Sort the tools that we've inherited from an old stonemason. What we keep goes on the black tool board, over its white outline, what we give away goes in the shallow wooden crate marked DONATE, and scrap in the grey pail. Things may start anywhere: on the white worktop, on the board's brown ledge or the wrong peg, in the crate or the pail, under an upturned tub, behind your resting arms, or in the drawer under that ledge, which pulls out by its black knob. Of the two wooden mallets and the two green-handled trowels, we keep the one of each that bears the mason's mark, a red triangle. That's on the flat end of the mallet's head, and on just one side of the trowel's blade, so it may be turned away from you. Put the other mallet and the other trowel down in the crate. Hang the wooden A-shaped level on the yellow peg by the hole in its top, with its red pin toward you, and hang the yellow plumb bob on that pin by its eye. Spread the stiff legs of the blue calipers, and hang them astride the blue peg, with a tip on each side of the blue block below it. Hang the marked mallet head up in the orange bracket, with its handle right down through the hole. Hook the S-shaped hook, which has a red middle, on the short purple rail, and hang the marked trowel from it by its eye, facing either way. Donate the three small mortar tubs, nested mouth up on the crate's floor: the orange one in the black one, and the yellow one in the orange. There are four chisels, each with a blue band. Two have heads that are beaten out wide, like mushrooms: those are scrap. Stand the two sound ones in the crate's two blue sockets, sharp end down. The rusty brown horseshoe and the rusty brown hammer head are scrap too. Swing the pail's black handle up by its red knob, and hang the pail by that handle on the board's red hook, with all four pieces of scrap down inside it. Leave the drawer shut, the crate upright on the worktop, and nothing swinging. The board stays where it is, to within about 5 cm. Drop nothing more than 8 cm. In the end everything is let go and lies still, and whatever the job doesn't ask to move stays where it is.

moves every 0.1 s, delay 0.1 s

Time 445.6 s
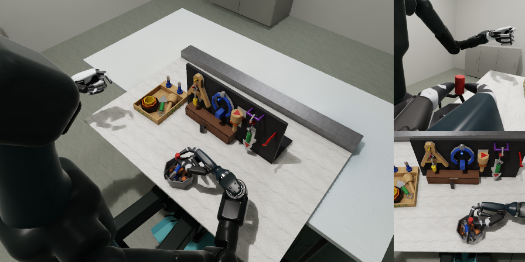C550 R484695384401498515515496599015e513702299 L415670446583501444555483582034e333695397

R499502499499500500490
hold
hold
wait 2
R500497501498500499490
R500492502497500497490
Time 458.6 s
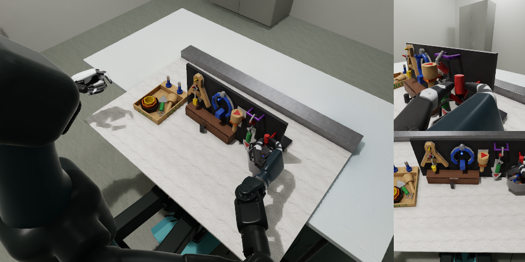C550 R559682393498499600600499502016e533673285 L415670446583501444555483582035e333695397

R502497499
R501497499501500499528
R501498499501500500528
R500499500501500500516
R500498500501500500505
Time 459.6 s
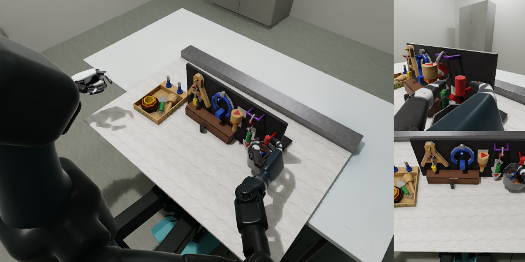C550 R559682393497499600600499503040e533673285 L415670446583501444555483582035e333695397

hold
hold
hold
hold
hold
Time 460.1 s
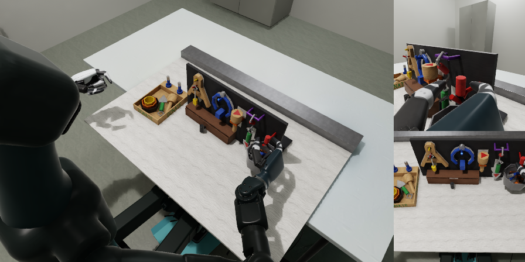C550 R559682393497498600600499503040e533673284 L415670446583501444555483582035e333695397

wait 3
R500493492
R500486484
R503481478
R506481475
R503486469501500500500
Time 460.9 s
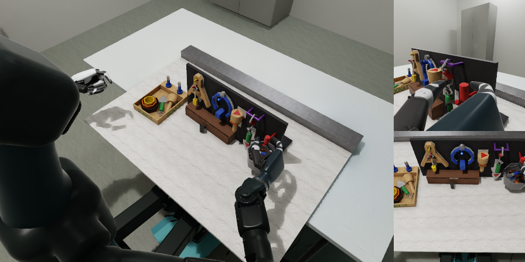C550 R557676388496497600600500504040e534670279 L415670446583501444555483582035e333695397

R499491462503498502500
R500499469502499502500
R499505468500499502500
R494505465501498502500
R492506461500498502500
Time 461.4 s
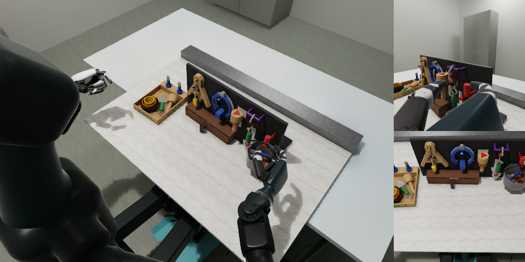C550 R555671375492491599600502508040e534666266 L415670446583501444555483582035e333695397

R494510458498499500500
R493510458497498499500
R493510459497498499500
R492510458496499499500
R491510458494500498500e485486463
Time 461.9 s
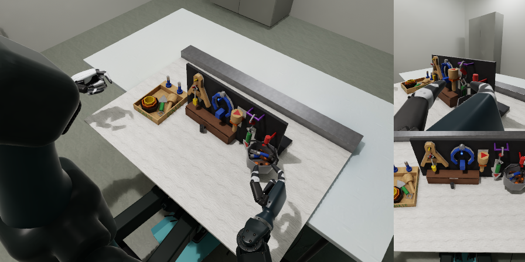C550 R551673358488490599599502512040e530660250 L415670446583501444555483582035e333695397

R491510459494500497500e484485465
R491513459492500498500
R490516458490500498500
R490511459490500496500
R492510461490501496500
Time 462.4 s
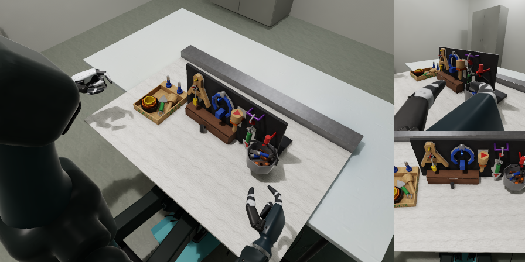C550 R545675341486499599599498514040e523651236 L415670446583501444555483582035e333695397

R494510464490502496500e485471480
R494508469490501497500e486474484
R494510474491501498500
R495512479492501499500
R497507484494501499500
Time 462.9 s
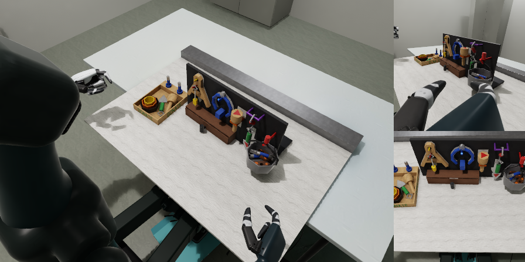C550 R542677328487511598599494514040e518639229 L415670446583501444555483582035e333695397

R498504487495501499500
R498503489496500498500
R498503490496500498500
R498504490496501499500
R498503490496501499500
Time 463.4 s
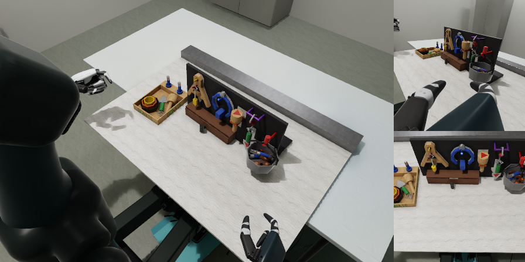C550 R541678323488517598599492514040e516633228 L415670446583501444555483582035e333695397

R498503491496500499500
R499502494
R500501497
hold
hold
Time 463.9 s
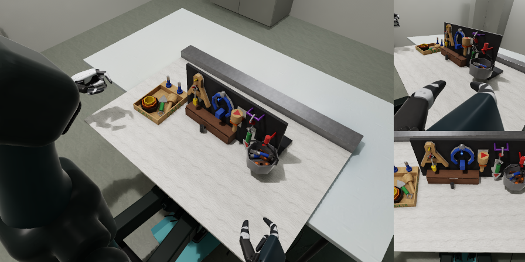C550 R540678321488521597599492514040e516630228 L415670446583501444555483582035e333695397

hold
hold
hold
hold
hold
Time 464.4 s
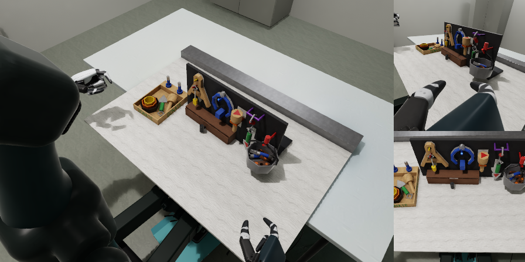C550 R540678321488521597599492514040e515630228 L415670446583501444555483582035e333695397

hold
hold
hold
hold
hold
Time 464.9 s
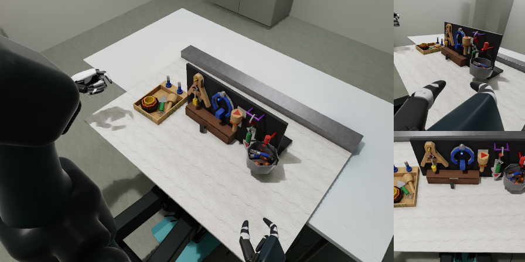C550 R540678321488521597599492514040e515630228 L415670446583501444555483582035e333695397

hold
hold
hold
hold
hold
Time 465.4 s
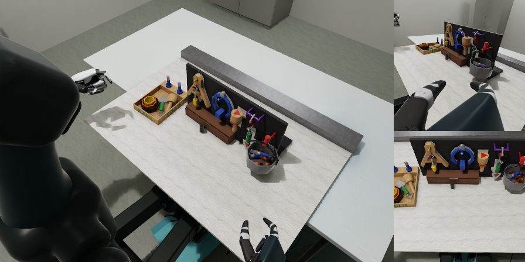C550 R540678321488521597599492514040e515630228 L415670446583501444555483582035e333695397

done
